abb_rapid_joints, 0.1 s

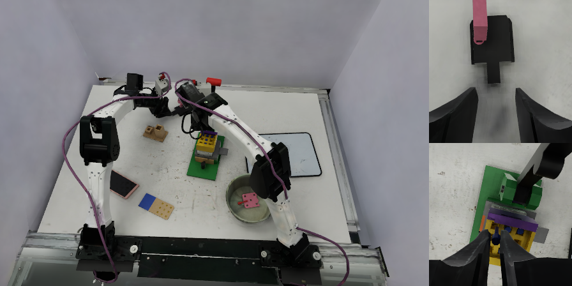R joints 42 126 126 -61 23 32, 408 6 168, 59 3 -81, 7 -100 2, 8. L joints -3 142 116 -27 43 40, 581 175 51, 42 -71 -57, -86 -52 1, 40. Camera -152 -48 935, 54 1 -84, 3 -100 1
T_ROB_R: MoveAbsJ [42.1,126.2,125.8,-60.8,22.7,32.4], vmax, fine, tool0;
T_ROB_R: g_MoveTo 8.1;
T_ROB_L: MoveAbsJ [-3.2,141.9,116.1,-26.9,43.2,40.1], vmax, fine, tool0;
T_ROB_L: g_MoveTo 39.8;

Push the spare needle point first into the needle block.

T_ROB_R: MoveAbsJ [42.1,124.4,120.4,-55.4,22.6,31.8], vmax, fine, tool0;
T_ROB_R: g_MoveTo 0.0;
T_ROB_L: g_MoveTo 39.7;
